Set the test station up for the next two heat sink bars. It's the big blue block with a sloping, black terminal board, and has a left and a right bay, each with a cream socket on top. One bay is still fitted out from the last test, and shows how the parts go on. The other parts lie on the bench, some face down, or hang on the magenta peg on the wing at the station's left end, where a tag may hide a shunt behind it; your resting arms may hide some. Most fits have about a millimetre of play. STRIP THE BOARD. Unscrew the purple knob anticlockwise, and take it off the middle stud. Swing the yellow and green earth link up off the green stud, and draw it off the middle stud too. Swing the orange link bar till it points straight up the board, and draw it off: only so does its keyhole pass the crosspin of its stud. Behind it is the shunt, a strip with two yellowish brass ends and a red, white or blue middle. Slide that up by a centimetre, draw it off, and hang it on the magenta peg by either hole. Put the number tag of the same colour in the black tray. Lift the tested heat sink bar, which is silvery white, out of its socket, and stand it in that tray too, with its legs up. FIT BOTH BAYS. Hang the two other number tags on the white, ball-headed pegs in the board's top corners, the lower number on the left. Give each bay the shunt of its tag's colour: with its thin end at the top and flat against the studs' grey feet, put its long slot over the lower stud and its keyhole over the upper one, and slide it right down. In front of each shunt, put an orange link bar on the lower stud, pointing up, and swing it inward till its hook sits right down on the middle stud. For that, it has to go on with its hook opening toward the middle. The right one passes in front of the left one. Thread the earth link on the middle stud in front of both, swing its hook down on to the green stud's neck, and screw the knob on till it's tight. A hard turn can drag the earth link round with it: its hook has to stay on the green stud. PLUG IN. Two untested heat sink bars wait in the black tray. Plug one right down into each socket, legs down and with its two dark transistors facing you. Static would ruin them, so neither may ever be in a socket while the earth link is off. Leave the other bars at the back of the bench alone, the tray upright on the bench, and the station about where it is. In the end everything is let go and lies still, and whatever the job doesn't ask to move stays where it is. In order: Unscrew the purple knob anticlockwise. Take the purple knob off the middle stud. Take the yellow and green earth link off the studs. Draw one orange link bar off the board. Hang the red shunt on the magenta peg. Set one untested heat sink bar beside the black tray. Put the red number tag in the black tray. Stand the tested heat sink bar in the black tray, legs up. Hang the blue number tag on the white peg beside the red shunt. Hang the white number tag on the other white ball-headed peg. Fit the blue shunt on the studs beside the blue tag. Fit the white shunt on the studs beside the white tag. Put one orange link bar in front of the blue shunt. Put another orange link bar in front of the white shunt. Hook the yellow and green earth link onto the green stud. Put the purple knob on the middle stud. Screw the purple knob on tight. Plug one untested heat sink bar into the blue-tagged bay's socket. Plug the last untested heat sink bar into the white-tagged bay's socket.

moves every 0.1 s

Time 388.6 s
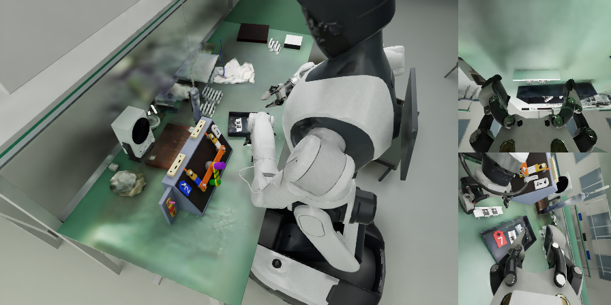C552 R537702479416534458450423539036e658647478 L533748452505595531401500515113e532688353

L498504499
L499505500
L499505499
L499504499
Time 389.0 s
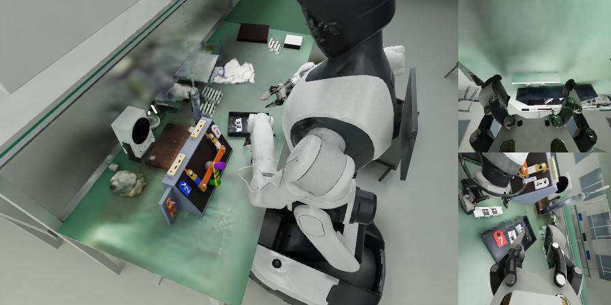C552 R537702479416534458450423539036e658647478 L533750452504595531401500516113e530688353

L499505500e493498500
L499505499e491497500
L498504499
L499503500
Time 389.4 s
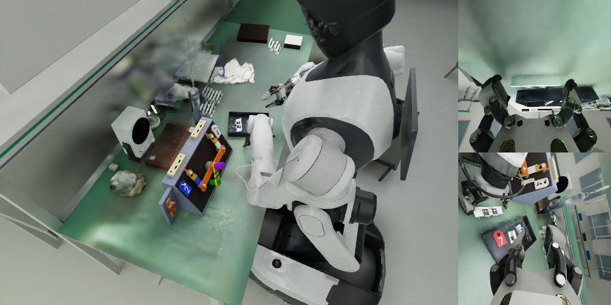C552 R537702479416534458450423539036e658647478 L533752452504595531401499516113e529687353

L499503500
L500502500
hold
Le495498501
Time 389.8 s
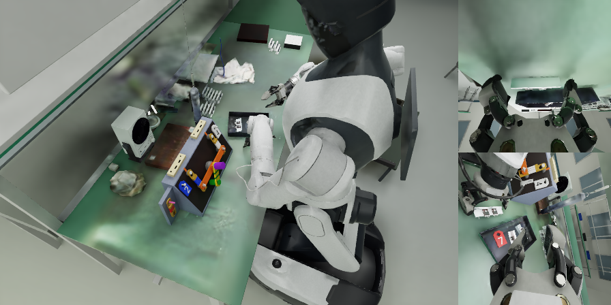C552 R537702479416534458450423539036e658647478 L533752452504595531401500516113e529687353

Le495498501
L498501500
L499501500
hold
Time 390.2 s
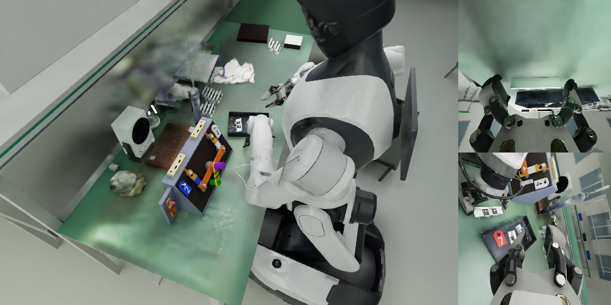C552 R537702479416534458450423539036e658647478 L533752452504595530401499516113e528687354

hold
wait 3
L500500499500499500486
L500500499500499500486
L500500500500500500491
